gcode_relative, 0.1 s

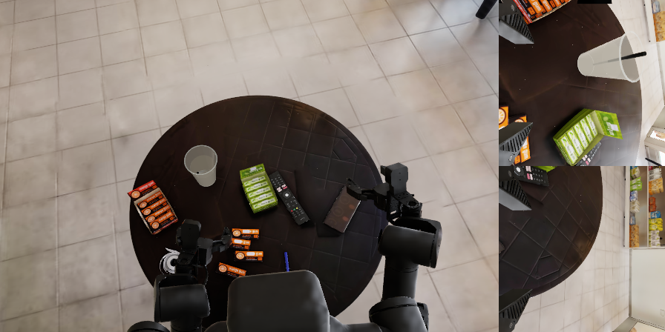R 479 -348 175, 78 20 -59, 24 -97 -2, 108. L 385 147 85, 70 -16 -70, -24 -97 -1, 108. Camera 32 24 1210, 44 -2 -90, -9 -100 -2

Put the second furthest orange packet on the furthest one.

T2 G91 G1 X-10.4 Y-20.2 Z-8.1 A0.3 B1.0 C0.3 S107.8
